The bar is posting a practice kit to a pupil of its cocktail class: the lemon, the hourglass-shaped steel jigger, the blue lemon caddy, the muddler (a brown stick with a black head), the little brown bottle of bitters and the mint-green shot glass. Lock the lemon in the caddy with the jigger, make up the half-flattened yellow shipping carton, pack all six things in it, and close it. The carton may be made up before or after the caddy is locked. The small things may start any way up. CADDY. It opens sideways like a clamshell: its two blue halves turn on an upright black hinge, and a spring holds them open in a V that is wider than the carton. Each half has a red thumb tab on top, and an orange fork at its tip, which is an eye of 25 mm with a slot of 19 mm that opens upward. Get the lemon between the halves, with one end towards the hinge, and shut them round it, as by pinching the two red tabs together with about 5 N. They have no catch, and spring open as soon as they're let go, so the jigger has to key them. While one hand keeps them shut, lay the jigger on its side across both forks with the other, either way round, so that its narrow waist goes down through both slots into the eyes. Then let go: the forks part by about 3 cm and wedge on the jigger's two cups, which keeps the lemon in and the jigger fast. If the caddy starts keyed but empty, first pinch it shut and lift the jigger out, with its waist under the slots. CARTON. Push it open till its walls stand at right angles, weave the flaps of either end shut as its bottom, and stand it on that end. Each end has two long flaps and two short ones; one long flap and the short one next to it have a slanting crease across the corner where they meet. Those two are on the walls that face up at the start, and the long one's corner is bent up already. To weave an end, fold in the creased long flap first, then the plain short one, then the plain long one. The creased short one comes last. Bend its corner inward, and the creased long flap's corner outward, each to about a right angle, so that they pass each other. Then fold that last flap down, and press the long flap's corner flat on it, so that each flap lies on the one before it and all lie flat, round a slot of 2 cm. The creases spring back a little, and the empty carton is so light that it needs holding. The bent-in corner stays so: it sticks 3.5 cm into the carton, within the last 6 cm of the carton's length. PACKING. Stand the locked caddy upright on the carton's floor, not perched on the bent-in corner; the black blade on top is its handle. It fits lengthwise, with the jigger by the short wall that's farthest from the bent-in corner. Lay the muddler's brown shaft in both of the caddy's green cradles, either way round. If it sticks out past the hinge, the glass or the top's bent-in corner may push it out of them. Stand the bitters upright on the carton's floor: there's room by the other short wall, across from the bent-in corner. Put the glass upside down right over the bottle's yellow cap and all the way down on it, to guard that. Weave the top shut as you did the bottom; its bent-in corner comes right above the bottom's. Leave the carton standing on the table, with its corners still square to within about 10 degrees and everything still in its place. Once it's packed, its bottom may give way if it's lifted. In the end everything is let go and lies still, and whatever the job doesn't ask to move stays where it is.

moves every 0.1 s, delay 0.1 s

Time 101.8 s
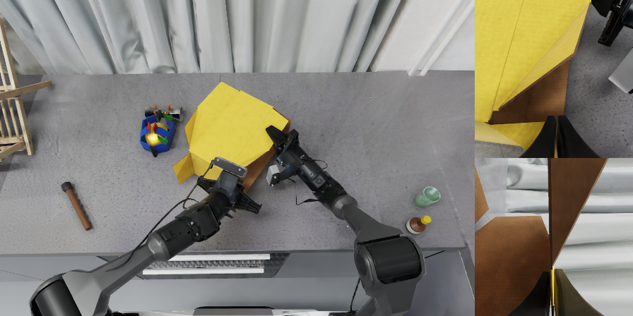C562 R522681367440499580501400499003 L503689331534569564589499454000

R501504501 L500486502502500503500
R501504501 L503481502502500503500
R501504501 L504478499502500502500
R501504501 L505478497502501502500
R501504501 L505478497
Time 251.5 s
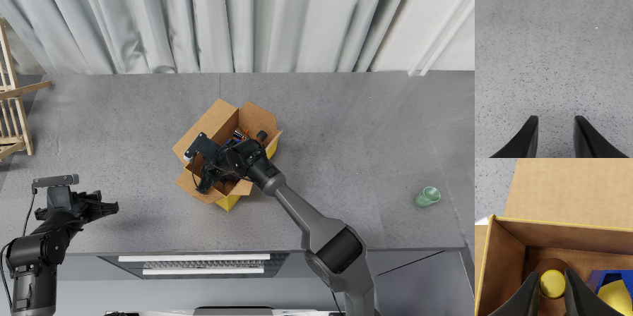C562 R479696344455585527550499586019 L418672316495571570600499508025

R503508497498499497490 L492510509496499503500
R503508497498499497490 L492510509496499502500
R503508497498499497490 L493510509496499502500
R503507497498499498490 L492510509496499502500
R503505498 L493510509496498502500
R502503498 L492510509496498502500
R502502499 L492510509496498502500
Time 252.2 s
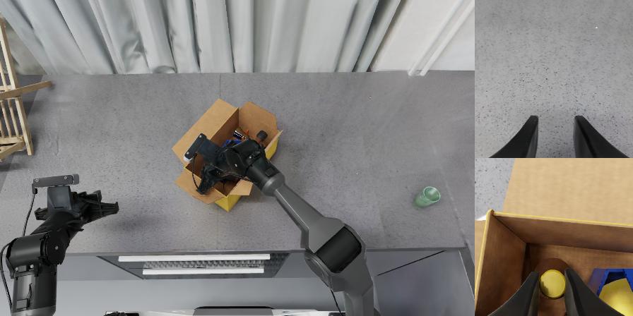C562 R479698344456586525550500587019 L418672316495571570600499508025

R502503499 L492510509496499502500
R502502499 L492510509496499502500
R502502499 L492510509496498502500
R502502499 L493510509496498502500
R502502499 L493510509496498502500
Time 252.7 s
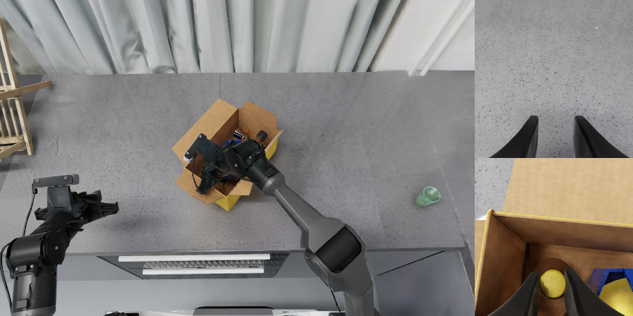C562 R479698344456586525550500587019 L418672316495571570600499508025

R502502499 L492510509496499502500
R502502499 L492510509496499503500
R502502499 L492510509496499503500
R502502499 L493510509496499502500
R501502499 L492510509496498502500
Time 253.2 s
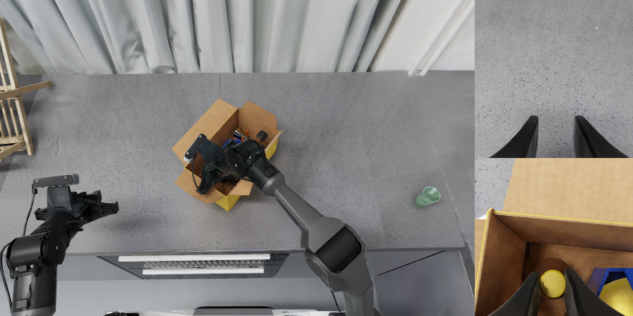C562 R479698344456586525550500587019 L418672316495571570600499508025

R502502499 L492510509496498502500
R502503499 L492510509496499502500
R502504499499500499490 L492510509496499502500
R502504499499500499514 L492510509496499502500
R502503499499500499507 L493510509496499502500
R502503499 L493510509496498502500
R502503499 L493510509496498502500
R501503499 L492510509496498502500
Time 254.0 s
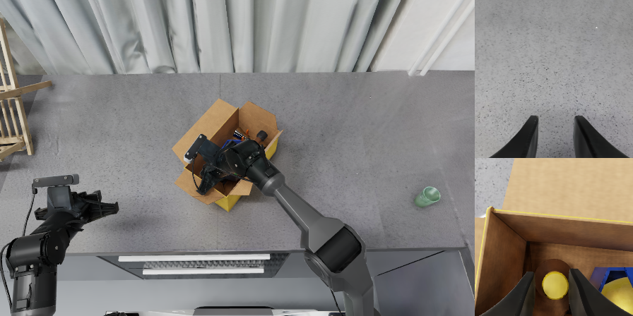C562 R479698344456586525550500587025 L418672316495571570600499508025

R501503499 L492510509496499502500
R502503499 L493510509496499502500
R501502499 L493510509496499502500
R501503499 L493510509496499502500
R501487499501500500500 L492510509496498502500
R501471499502500502500 L492510509496498502500
R501449501507500507500 L493510509496499502500
R500432502512501511500 L493510509496499502500
